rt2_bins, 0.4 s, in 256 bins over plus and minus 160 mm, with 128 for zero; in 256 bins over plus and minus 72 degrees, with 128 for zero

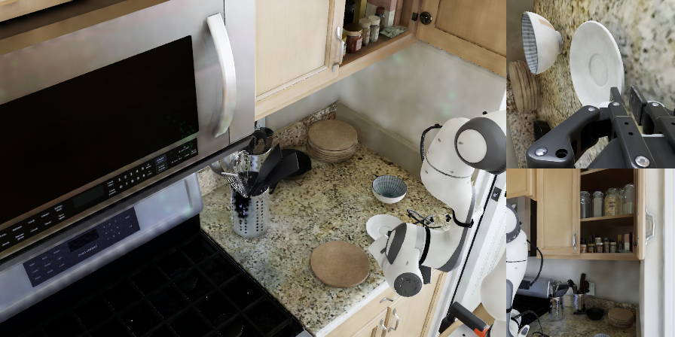R 471 -80 28, 67 -54 -51, -40 32 -86, 17. Camera -309 922 1353, 64 -42 -65, -55 -83 0

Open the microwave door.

0 123 156 206 134 125 127 209
